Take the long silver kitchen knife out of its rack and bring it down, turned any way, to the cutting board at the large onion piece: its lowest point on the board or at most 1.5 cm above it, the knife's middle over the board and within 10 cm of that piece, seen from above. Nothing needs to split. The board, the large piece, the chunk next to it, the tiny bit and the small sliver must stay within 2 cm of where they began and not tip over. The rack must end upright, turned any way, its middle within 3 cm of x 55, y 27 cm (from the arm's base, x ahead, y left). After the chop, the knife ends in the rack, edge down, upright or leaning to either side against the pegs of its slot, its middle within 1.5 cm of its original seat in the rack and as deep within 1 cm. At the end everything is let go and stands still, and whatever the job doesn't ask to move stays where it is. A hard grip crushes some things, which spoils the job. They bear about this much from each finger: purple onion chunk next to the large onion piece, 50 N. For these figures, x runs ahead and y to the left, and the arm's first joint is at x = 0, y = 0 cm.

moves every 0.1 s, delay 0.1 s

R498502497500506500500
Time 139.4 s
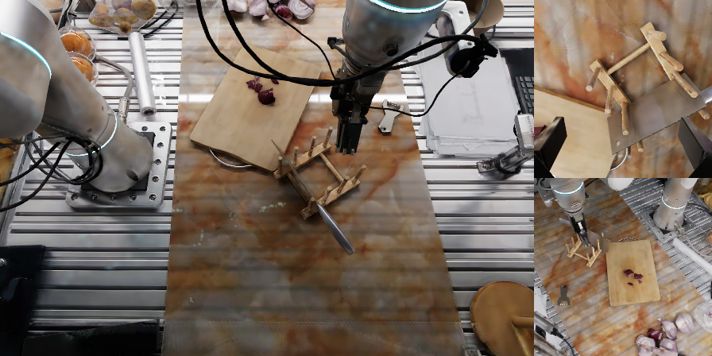C569 R531636329498600499504501600096e427481325

R496504493500511500500
R490510485500522500491
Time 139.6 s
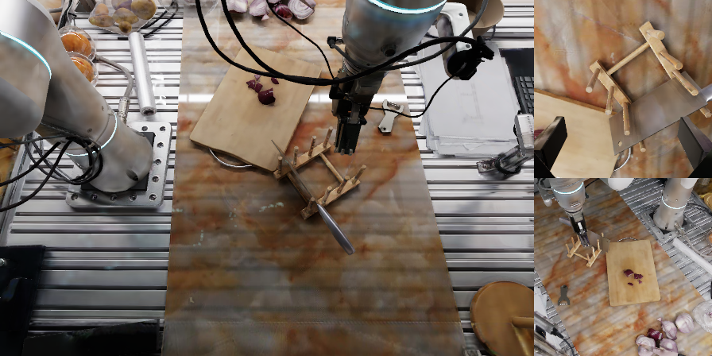C569 R531636329498600499509501600096e427481325

R485514479500532499491
R481517474500535500484
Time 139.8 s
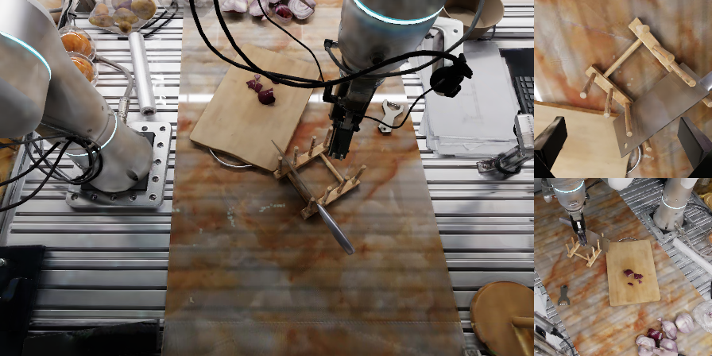C569 R530638326499600500529501596091e427481325

R479518474500535501493
R480517474500535500487
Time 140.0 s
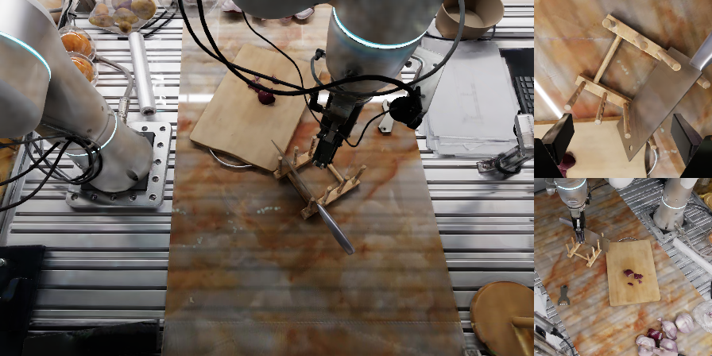C569 R526641322499600500553500585083e426481324

R481516475500534500493
R483513481500525501491
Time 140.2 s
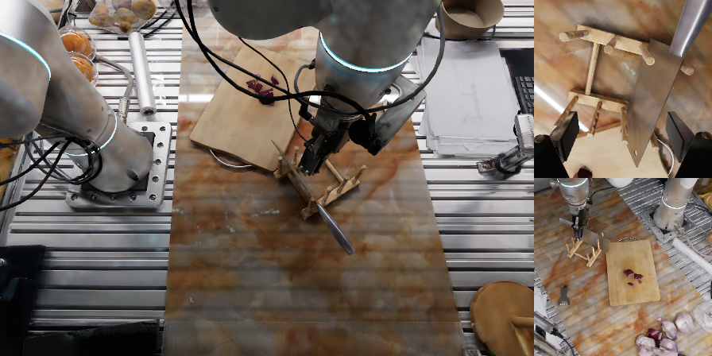C569 R524644317500600500573500569076e425481324

R488510487500516500500
R495505494500507500500
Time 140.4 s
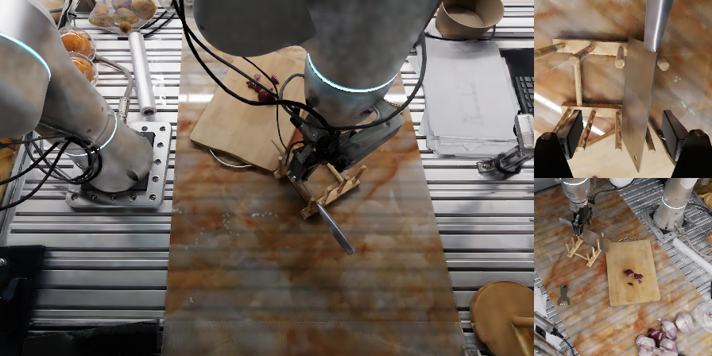C569 R521646314500600500583500556071e425481324

R495502497
hold
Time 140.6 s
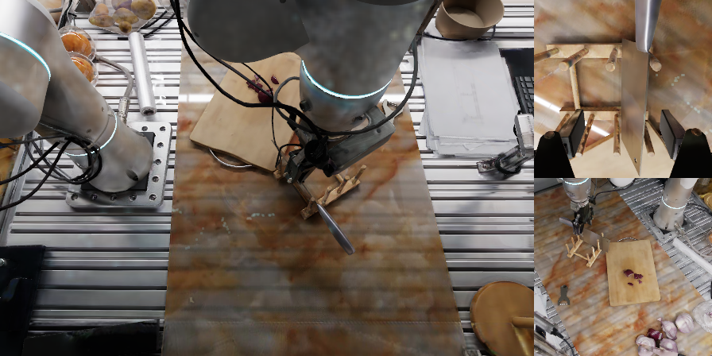C569 R520647313500600500585500553070e425481324

hold
hold
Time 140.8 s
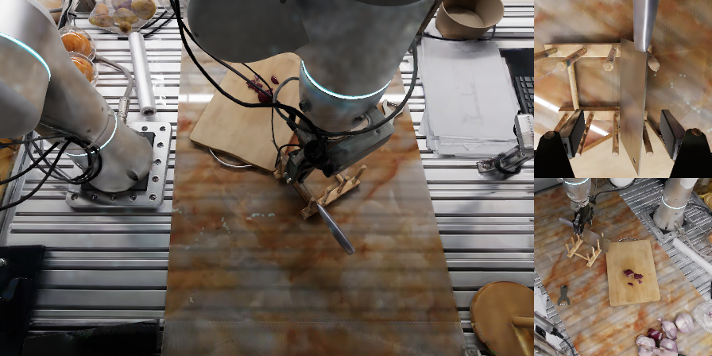C569 R520647313499600500585500553070e425481324

R501505499
R501511499
R499519499
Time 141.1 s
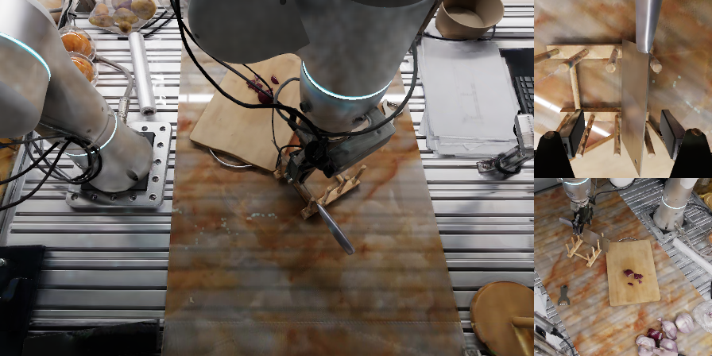C569 R521648313500600500585500553070e426481324

R497524499
R495526499
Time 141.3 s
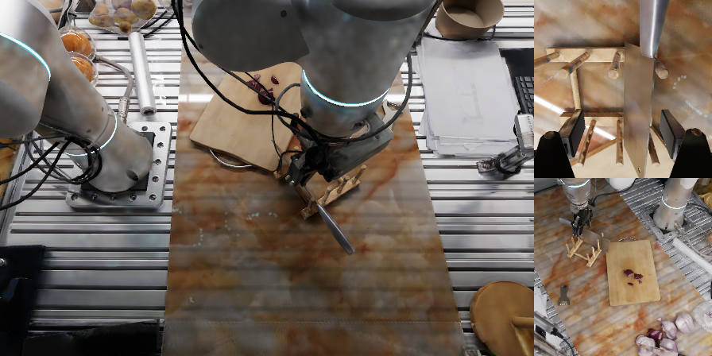C569 R521651313501600500585499553070e430482324

R495526500
R495522500
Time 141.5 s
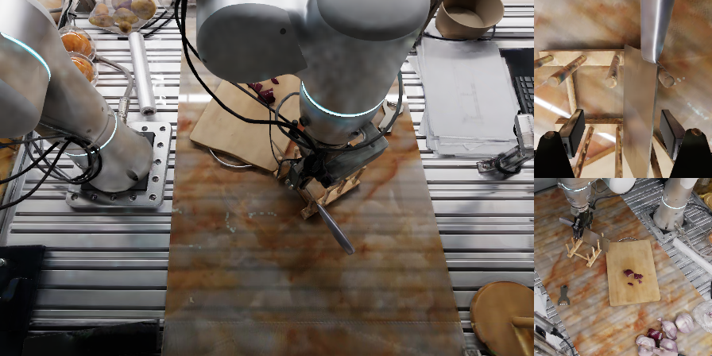C569 R521656313501600500585499553070e434483324

R496519500
R497511500500501500460
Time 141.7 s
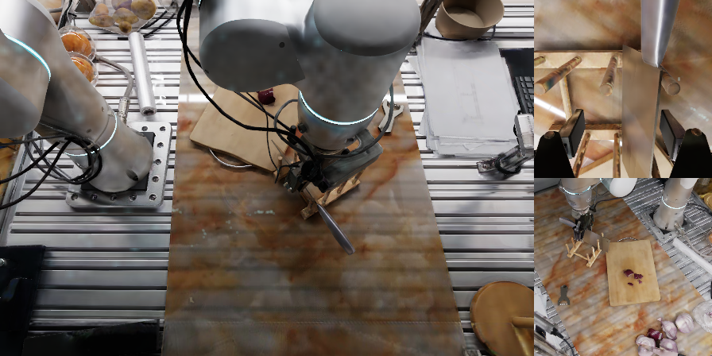C569 R521659313500600500585500553070e437483325

R497505500500500500460
R497502501500500500460
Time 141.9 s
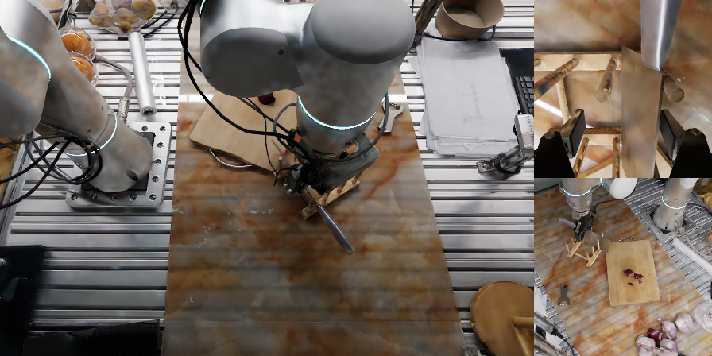C569 R520661312500600500585500552061e439484325

R499501501500500500460
R500500501500500500464
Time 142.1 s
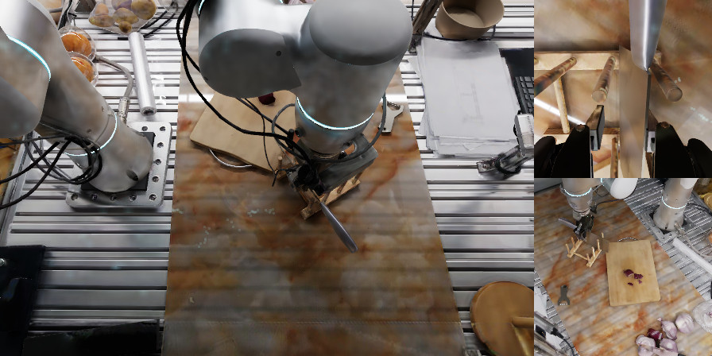C569 R520661312500600500585500552032e439484325

R500500500500500500470
R500500500500500500485
